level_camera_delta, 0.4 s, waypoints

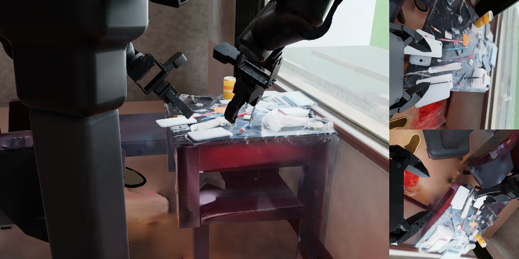R 127 351 1066, -15 85 50, 66 -29 69, 94. L -28 422 1300, 59 76 26, 40 1 -92, 87. Camera 484, 0 34 94, 100 0 0

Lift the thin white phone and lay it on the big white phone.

R500500500500500500500 L551508409499501500500
